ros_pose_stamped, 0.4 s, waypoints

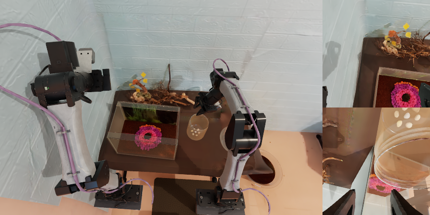R 376 -123 171, -6 44 -89, -94 -34 -11, 35. L 301 287 457, 72 7 -69, 11 -99 1, 90. Camera -101 28 914, 55 3 -84, 6 -100 0
right_pose: {position: {x: 0.3763, y: -0.1228, z: 0.1709}, orientation: {x: -0.803, y: 0.550, z: 0.153, w: 0.172}}
right_gripper: {position: 0.0352}
left_pose: {position: {x: 0.3010, y: 0.2870, z: 0.4565}, orientation: {x: -0.918, y: -0.052, z: -0.392, w: 0.016}}
left_gripper: {position: 0.0896}

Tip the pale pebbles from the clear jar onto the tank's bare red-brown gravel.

right_pose: {position: {x: 0.3745, y: -0.1109, z: 0.1213}, orientation: {x: -0.803, y: 0.551, z: 0.152, w: 0.172}}
right_gripper: {position: 0.0353}
left_pose: {position: {x: 0.3007, y: 0.2869, z: 0.4568}, orientation: {x: -0.918, y: -0.052, z: -0.392, w: 0.016}}
